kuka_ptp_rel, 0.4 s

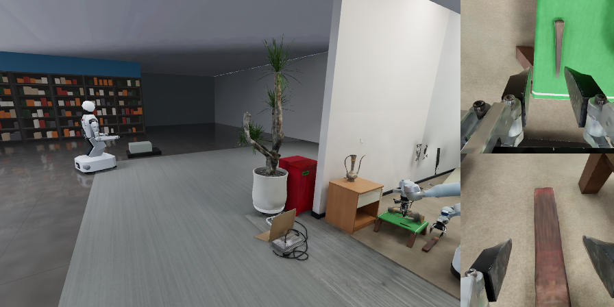R joints -69 47 4 73 8 30 -65, 233 -157 98, -3 86 -51, 100 4 0, 65. L joints -5 -66 57 -85 -163 21 -83, 421 20 251, -12 -2 -99, 12 -99 1, 30. Camera -285 2298 1271, 83 -50 -24, -51 -86 0

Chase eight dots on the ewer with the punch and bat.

R: PTP_REL {A1 -0.74, A2 -1.21, A3 0.70, A4 1.42, A5 1.02, A6 -0.49, A7 -0.41}
R: GRIP(66.5)
L: PTP_REL {A1 -1.00, A2 0.13, A3 1.51, A4 0.06, A5 -0.73, A6 -0.22, A7 1.02}
L: GRIP(29.9)
